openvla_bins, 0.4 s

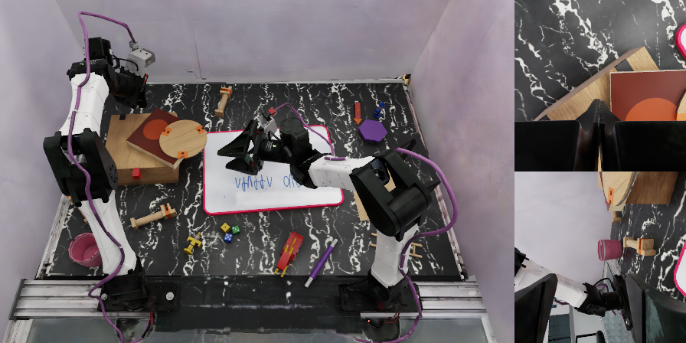R -79 -37 897, -95 -14 29, 21 43 88, 69. L -333 -202 1008, 33 -8 94, 86 45 -26, 0. Camera 930, 1 -51 -86

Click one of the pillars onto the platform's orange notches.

116 126 158 118 123 148 193 128 128 128 128 128 128 0
